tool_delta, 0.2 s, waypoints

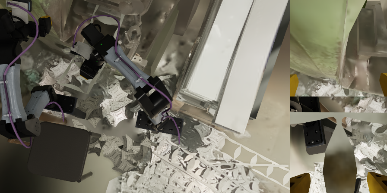R -231 1087 311, -52 84 -16, 33 37 87, 64. L -413 953 472, 16 56 81, 98 0 -20, 93. Camera 1969, 0 98 17, 100 0 0

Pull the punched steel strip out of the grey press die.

R505501507498505498499 L500500500
